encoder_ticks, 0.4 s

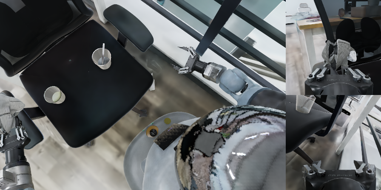R joints -111 68 48 124 -6 -5 -16, 341 -303 493, 86 17 -48, 40 -81 43, 84. L joints 85 -53 -65 -126 -39 36 20, 474 359 704, 92 -23 -31, -27 -96 -7, 28. Camera 138 57 1385, 16 -13 -98, -63 -78 0
789,2819,2598,3461,1980,1990,1867,84,3015,1449,1306,617,1609,2455,2281,28

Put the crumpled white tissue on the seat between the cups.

849,2864,2534,3421,1974,1887,1894,85,3034,1492,1276,644,1506,2480,2226,23
